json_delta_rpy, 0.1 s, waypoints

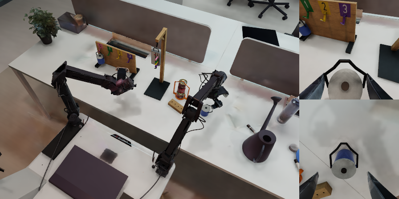R 471 -368 98, 3 -3 -100, -60 -80 1, 81. L 329 145 165, 79 34 -51, 37 -93 -4, 65. Camera -399 -448 1189, 53 30 -80, 49 -87 0

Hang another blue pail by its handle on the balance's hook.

{"right": {"position": {"x": 0.0, "y": 0.3, "z": 0.0}, "rotation": {"roll": 0.2, "pitch": -0.4, "yaw": 0.2}, "grip": 0.94}, "left": {"position": {"x": 23.3, "y": -49.6, "z": 29.3}, "rotation": {"roll": 3.3, "pitch": -10.6, "yaw": -4.5}, "grip": 0.27}}
